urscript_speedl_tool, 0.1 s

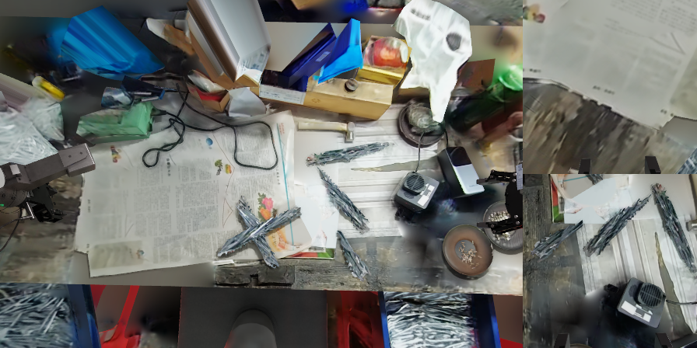R 396 672 93, -49 87 3, 13 4 99, 70. L -424 782 109, -1 100 -1, 46 0 -89, 44. Camera 932, 0 98 21, 100 0 0

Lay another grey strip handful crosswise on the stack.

speedl(in_tool([0.000, 0.000, 0.000, 0.00, 0.00, 0.00]), a=5) # right
rq_move(0) # right
speedl(in_tool([0.003, 0.008, 0.019, 0.00, 0.00, 0.00]), a=5) # left
rq_move(88) # left
